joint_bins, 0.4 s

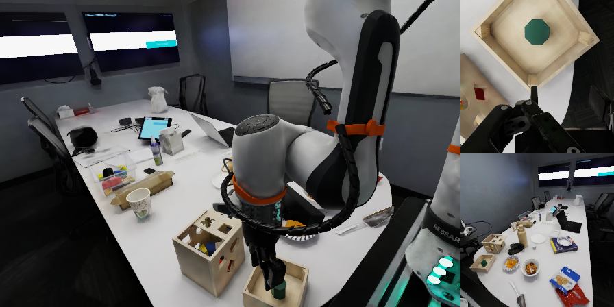R joints 6 11 36 -157 -29 166 -1, 252 289 143, -1 2 -100, -94 35 2, 58. Camera 19 524 594, 72 -55 -42, -64 -76 -10

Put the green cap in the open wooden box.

128 128 128 128 128 128 128 166
